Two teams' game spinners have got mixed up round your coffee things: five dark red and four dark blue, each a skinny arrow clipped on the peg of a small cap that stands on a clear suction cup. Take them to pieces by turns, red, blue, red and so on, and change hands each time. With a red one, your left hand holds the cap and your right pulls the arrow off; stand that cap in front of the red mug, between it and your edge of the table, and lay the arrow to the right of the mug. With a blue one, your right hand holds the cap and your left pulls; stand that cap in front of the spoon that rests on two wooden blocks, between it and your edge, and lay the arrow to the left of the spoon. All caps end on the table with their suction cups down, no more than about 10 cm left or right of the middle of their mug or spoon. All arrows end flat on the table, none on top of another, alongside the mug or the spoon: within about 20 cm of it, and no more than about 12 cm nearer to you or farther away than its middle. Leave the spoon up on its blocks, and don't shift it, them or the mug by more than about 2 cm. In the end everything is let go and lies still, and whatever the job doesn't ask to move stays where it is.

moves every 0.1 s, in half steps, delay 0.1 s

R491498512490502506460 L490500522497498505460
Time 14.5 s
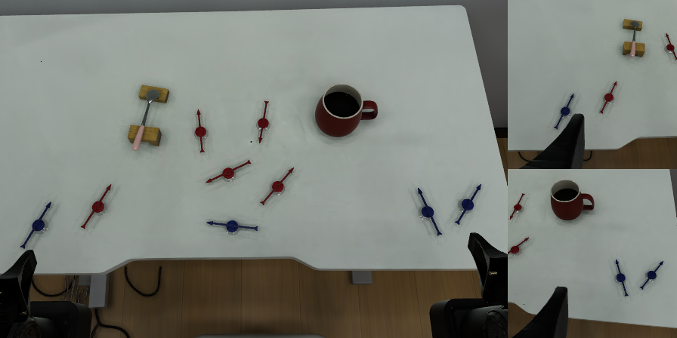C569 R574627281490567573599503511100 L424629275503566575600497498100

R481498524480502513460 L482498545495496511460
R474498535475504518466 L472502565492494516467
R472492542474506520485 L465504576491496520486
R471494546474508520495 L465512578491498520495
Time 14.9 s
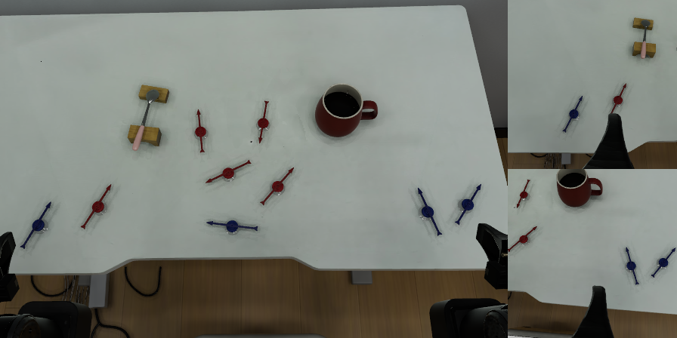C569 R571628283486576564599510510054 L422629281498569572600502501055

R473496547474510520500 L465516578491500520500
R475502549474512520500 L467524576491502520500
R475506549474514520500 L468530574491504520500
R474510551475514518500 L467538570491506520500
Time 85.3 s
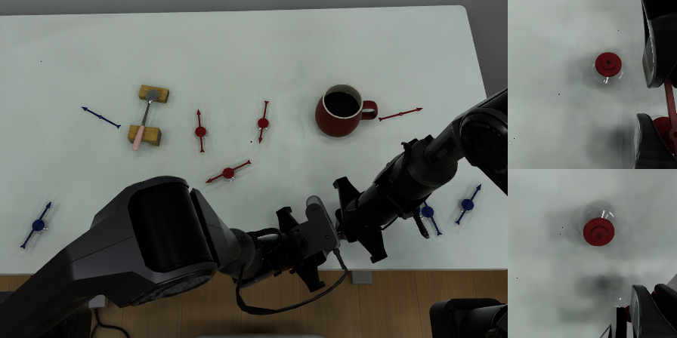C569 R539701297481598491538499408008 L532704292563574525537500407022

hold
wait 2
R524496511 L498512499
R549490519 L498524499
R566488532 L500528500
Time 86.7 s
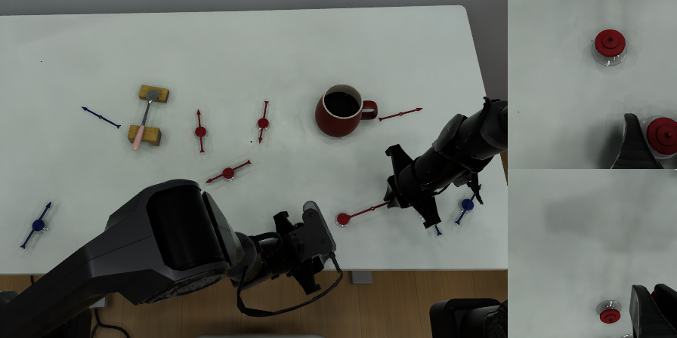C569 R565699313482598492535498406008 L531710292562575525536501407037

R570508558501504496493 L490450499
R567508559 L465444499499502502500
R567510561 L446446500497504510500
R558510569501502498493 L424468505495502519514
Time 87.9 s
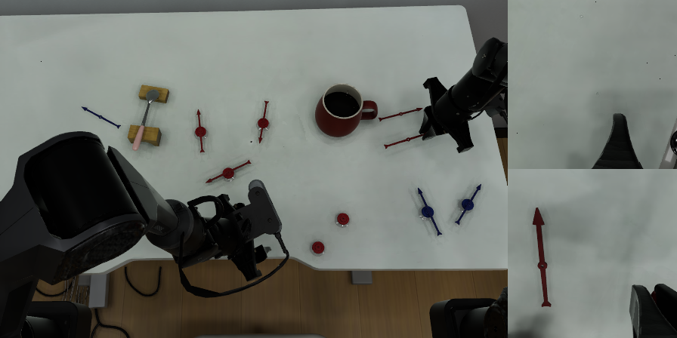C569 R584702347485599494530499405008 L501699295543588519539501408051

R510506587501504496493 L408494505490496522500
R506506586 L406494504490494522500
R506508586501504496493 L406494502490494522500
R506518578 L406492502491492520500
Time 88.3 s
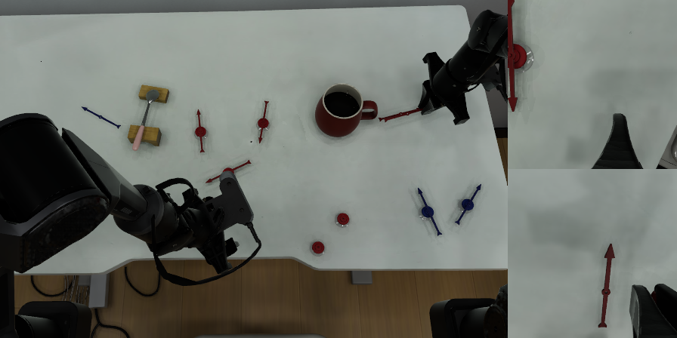C569 R586704361486599495528499404008 L487698297532593516543501410051

R504528569501504496493 L406492502491492520500
R502534546 L404492502489490520500
R501536529 L404494502489488520500
R500530516 L405494500489486518500
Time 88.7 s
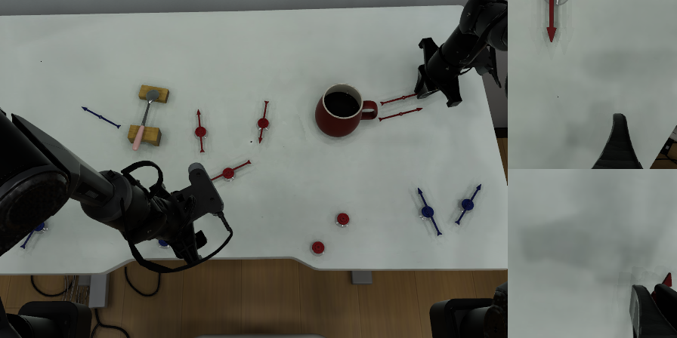C569 R586709371487599495526498403008 L472697298522597513549501413051

R501524513 L405492500487484517500
R501514511502498499514 L407492500487482517500
R501506511502498499514 L405492498486480515500
R501500511502498499510 L406492496486480515500
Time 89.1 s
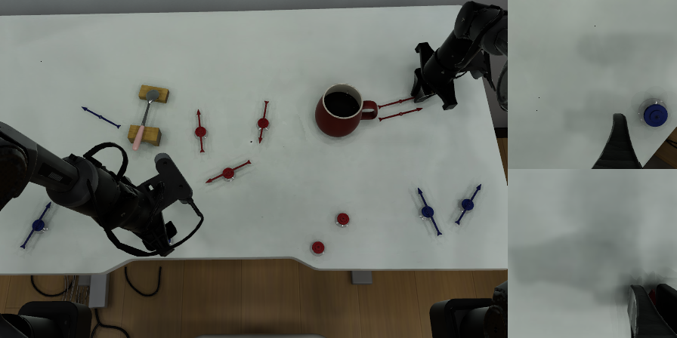C569 R586712371487599494525498403015 L458696301513599510558501419051

R501500511 L406492496486478513500
R502476509504498499500 L408492496484476512500
R502450507506498500500 L408492494485476510500
R490428499512492501500 L408490494485476510500
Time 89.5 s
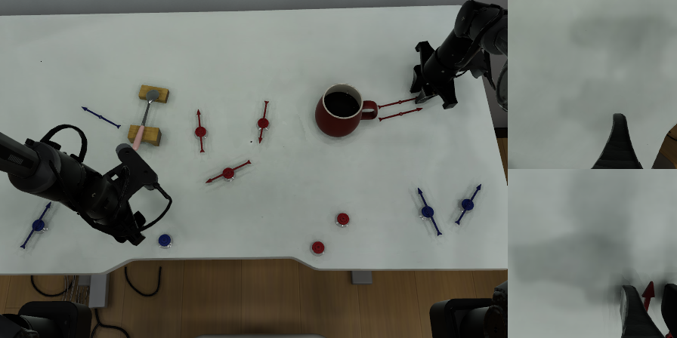C569 R586711371487599494525498403020 L443695302506600505569500428051

R481416495516484502500 L412490497487476509500
R463420490520478503531 L413488500489476510500
R451426489521474506531 L414488506489478510500
R444430485521472506518 L413488508491478510500
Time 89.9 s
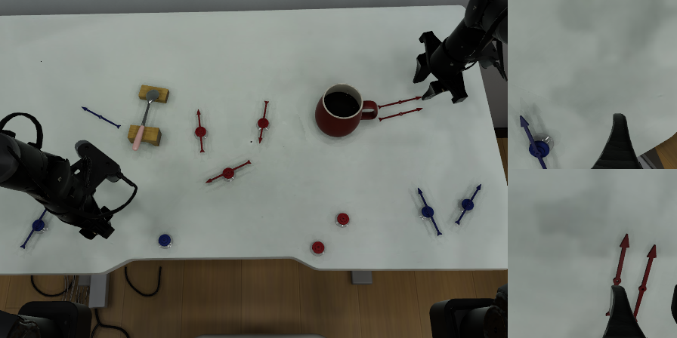C569 R583699368487599498533503406041 L429694302501600499580499440051

R444432485522472504500 L413488508491478510500
R443436483524472502500 L414486506492480508500
R441438482524472502500 L413486508492480508500
R437456481522472504500 L418490505490484508500
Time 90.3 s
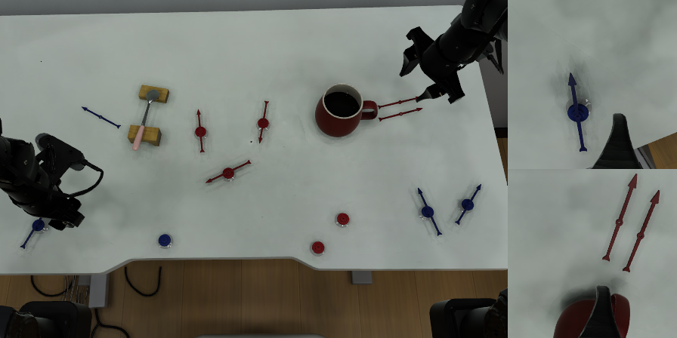C569 R574688364484599505548512413051 L415692304497600495588500452051

R440472484518474503500 L429494504490488508500
R448484486514478502500 L442498499490492508500
R466490495510486501500 L464500495491496504500
R471490499510488501500 L481508495489500501500
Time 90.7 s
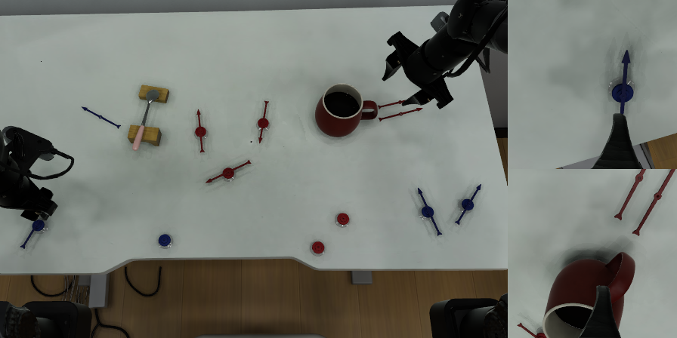C569 R565684359481598509559519421051 L404691306494599492591503459051

R475492500510488501500 L489516495489500501500
R476492498510488501500 L493518496489502501500
R477494500508490500500 L493516494490502499500
R479494501508492500500 L493514494490500499500
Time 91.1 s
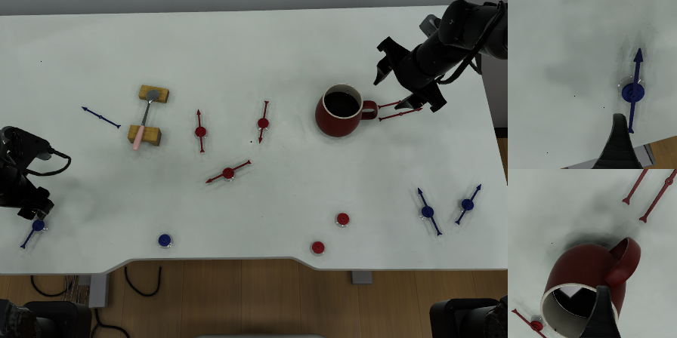C569 R562684357481598510564520426051 L402693307493599489591502459051

R481494501508492500500 L493512494490500499500
R481494501508492500500 L493512494490500499500
R481492503508492502500 L495512495492500500500
R486492505506496502500 L496508493492500500500
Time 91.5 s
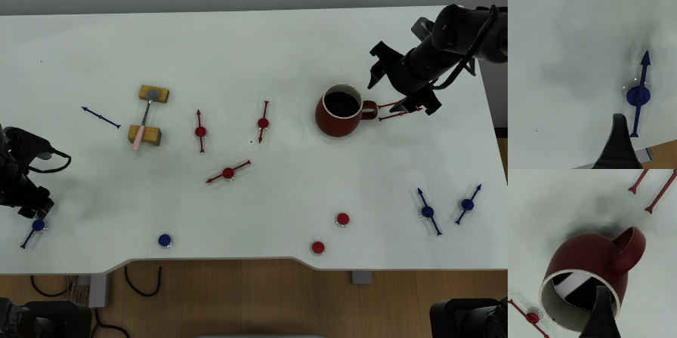C569 R559684356480597511567521429051 L401695307493599486591501459051

R492492508506498502500 L498504493494500500500
R496494509506500500500 L498502493
R496494509 L498502491
R496494509 L498502491
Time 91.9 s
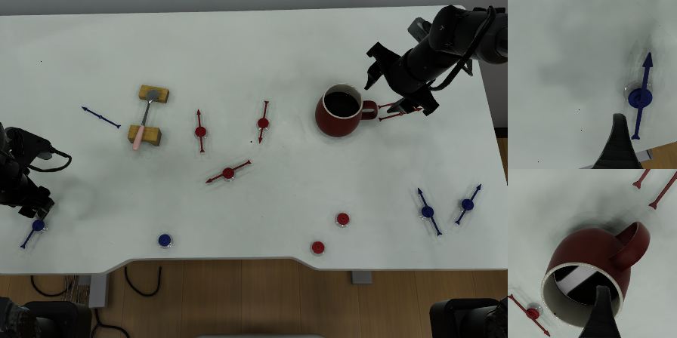C569 R558684356480597511568522430051 L401696307493599486591500459051

R497494510 L498500491
R500494508 L500500494
R499496504 L499500496
hold
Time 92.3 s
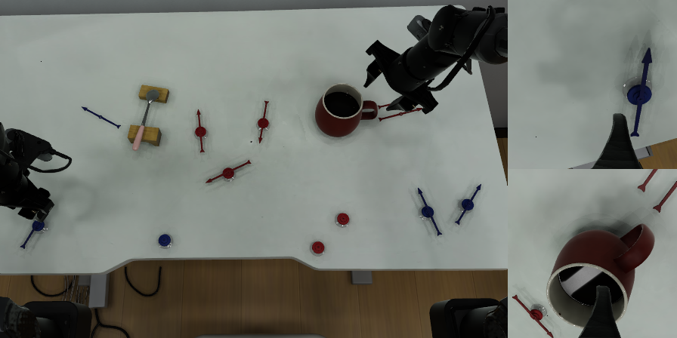C569 R557683357480597513568523431051 L401696307493598484591500459051

hold
hold
hold
L503520511500500500478
L507540520500502500478
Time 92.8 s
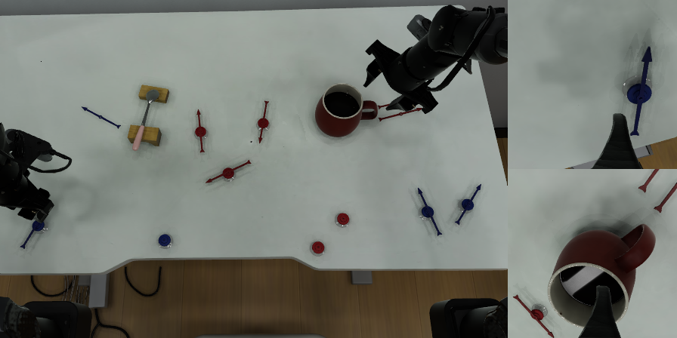C569 R557683357480597513568523431051 L401697306493598483591499459046

L508554525502502501489
L512558526
L510550525
L509540521
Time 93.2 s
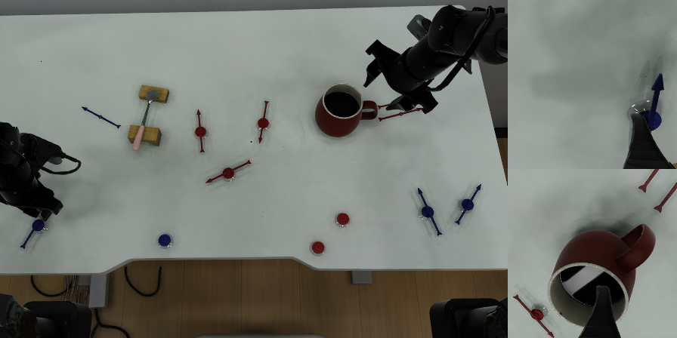C569 R557683357480597513568523431051 L401705308493598481591499458029

R476502488502488501500 L506530516
R453502475506478500500 L507522514
R433502466510468501500 L507512512
R425500462513464499500 L506506510
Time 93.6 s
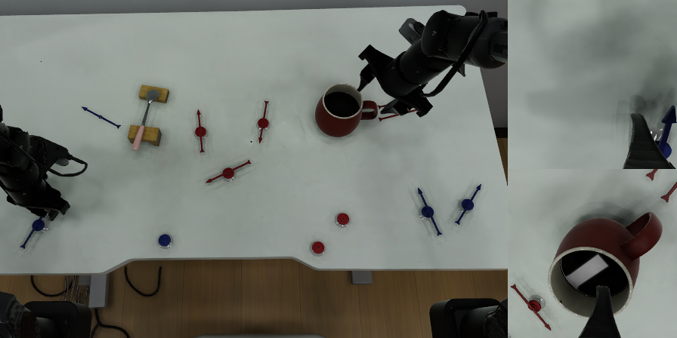C569 R553683354479597513572524435051 L402710310493598482591499458029

R423500463513462499500 L506502510
R423500463515462498500 L506502510
R425500464515462498500 L506502510
R425498462517460498500 L506502508
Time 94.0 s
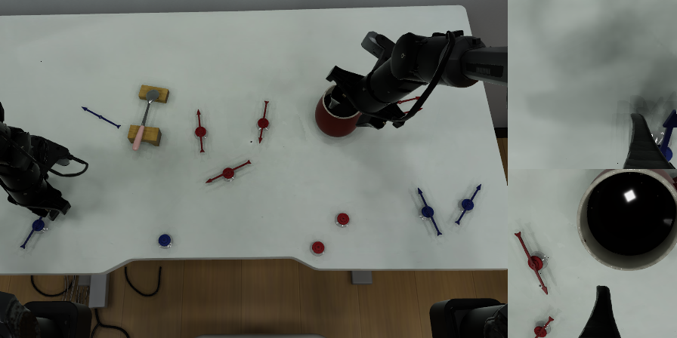C569 R540683347476596515584528454051 L402710310493598482591499458029

R425498464517460498500 L505500505502500499470
R425498464517460498500 L503500503501500498470
R425500464517460498500 L502500501500500500485
R425500464519460497500 L500500500500500500493
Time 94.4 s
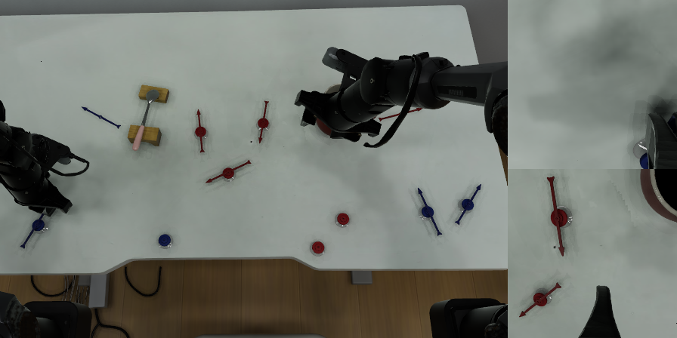C569 R525683339473594518593531479051 L402710311493598484591500458007

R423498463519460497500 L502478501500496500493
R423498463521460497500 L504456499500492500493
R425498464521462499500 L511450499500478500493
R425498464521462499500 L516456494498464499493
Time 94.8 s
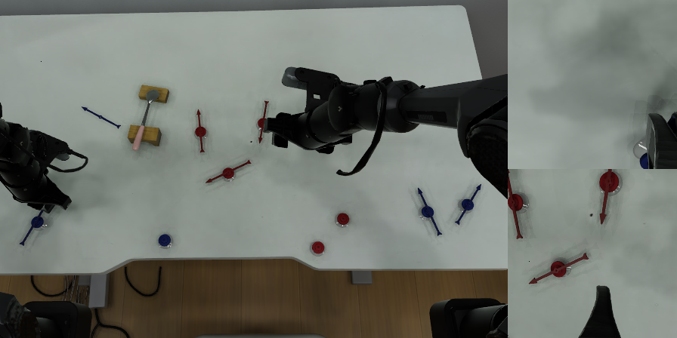C569 R514683334470593521595531501051 L402707312493599485592500460004

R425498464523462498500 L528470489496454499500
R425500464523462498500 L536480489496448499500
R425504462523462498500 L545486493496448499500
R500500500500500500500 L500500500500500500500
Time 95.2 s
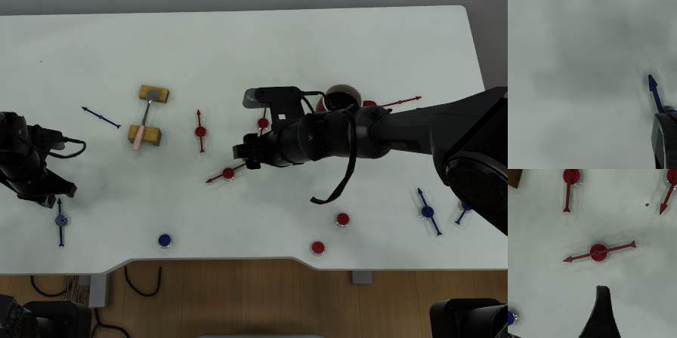C569 R499681326464589526592529527051 L408703312497598483599500485000

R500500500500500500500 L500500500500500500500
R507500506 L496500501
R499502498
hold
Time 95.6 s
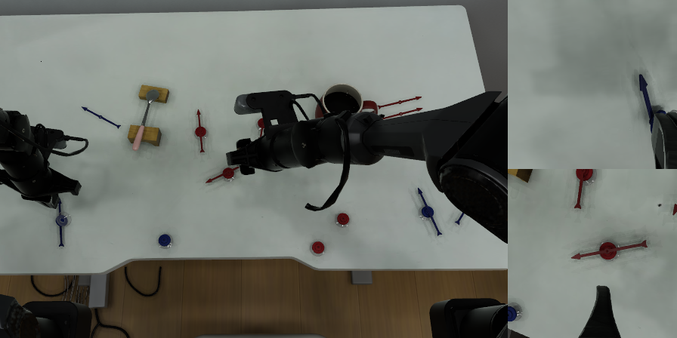C569 R499682326464589526592530526051 L408703312497598483599500484000

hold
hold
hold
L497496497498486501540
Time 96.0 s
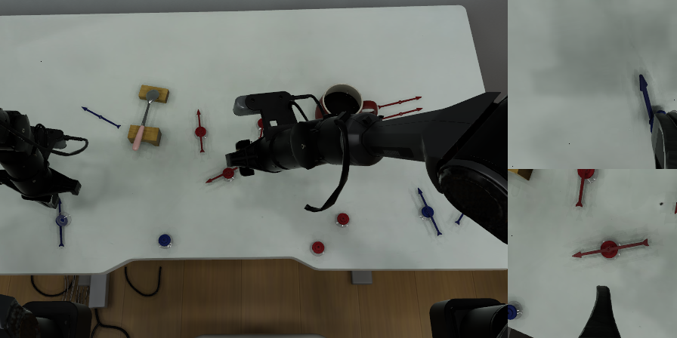C569 R499682326464589526592529527051 L408703312497598483599500485000

L494492492494474500540
L493490488488462499540
L493490486484456498520
L496490484484452498507
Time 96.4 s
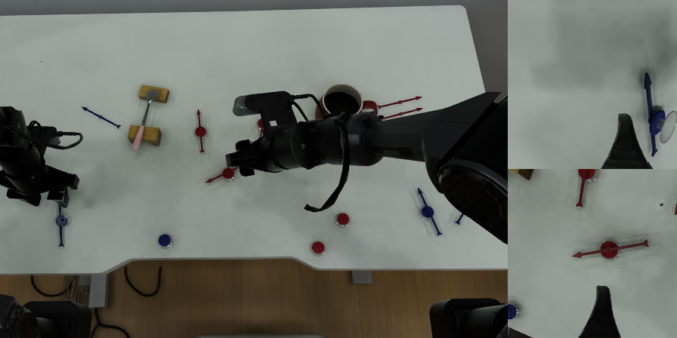C569 R499682326464589526592529527051 L407703313499598481600500498047

L496492482482452497500
L497492481483452495500
L497492481483452495500
L497492481483452493500
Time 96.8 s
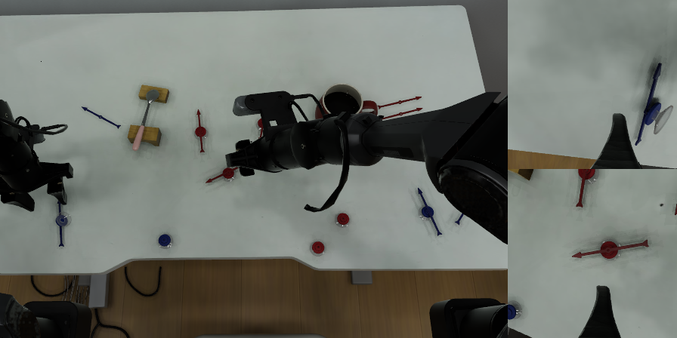C569 R499682326464589526592529527051 L406701312506596474597500524051

L498494483483454493500
L498494483484454492500
L498492483486454492500
L498492483486452490500
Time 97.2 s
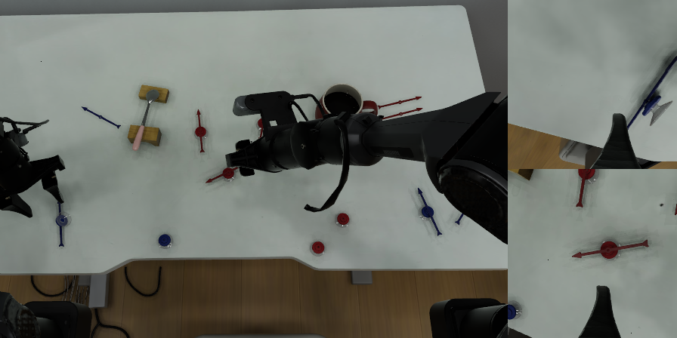C569 R499682326464589526592529527051 L405701310516594470588500548051

L500492484487452488500
L500492484487454488500
L500492485487454486500
L500492485487454486500
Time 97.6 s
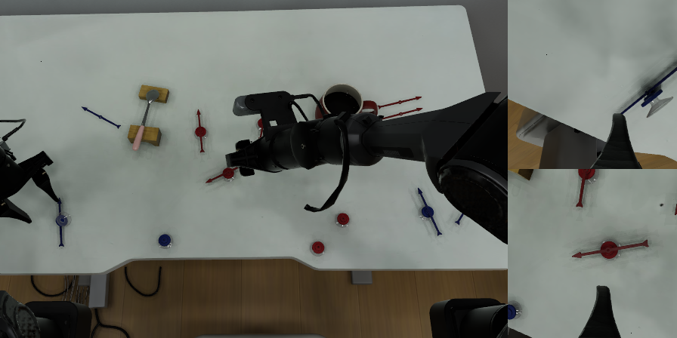C569 R499682326464589526592529527051 L404700309528592471572500569051

L502492486487454486500
L502494486490454485500
L503494488490454485500
L503494488492454483500
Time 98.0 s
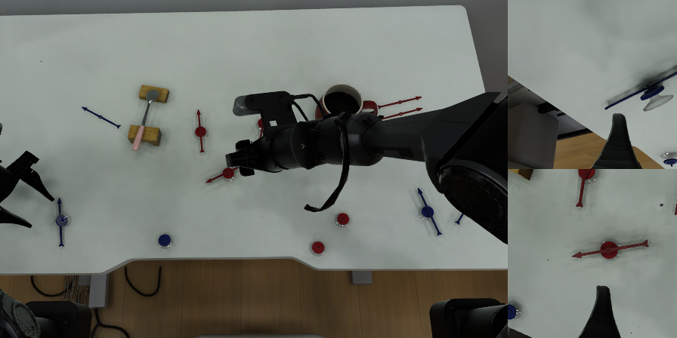C569 R499682326464589526592529527051 L403700307542588477549500587051

L505492489492454483500
L505492489494454482500
L508494486492454481500
L512494485493454480500
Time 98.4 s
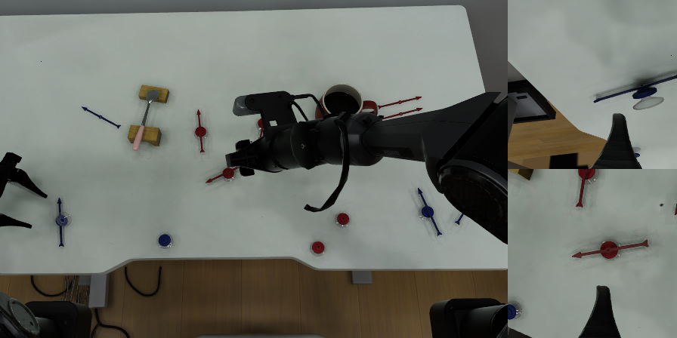C569 R499682326464589526592529527051 L401699308551585486528499596051

L515494483493454480500
L516496486495454478500
L516496488497454479500
L518500488499460481500
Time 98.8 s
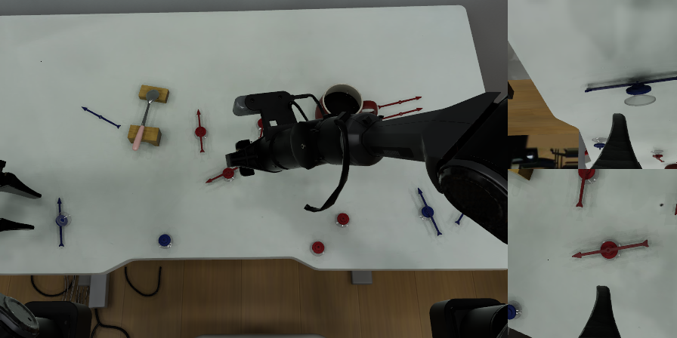C569 R499682326464589526592529527051 L401699307559581500501499600051

L520504489500464484500
L517506490501478488500
L512502493502488492500
L510500494
